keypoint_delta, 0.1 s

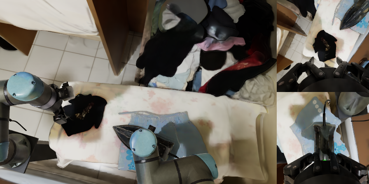R 31 884 26, 6 100 3, -43 5 -90, 34. L -305 820 162, 0 100 0, 31 1 -95, 88. Camera 984, 0 96 27, 100 0 0

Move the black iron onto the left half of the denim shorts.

R500504500485502469515499530 L500500500498500504501500496
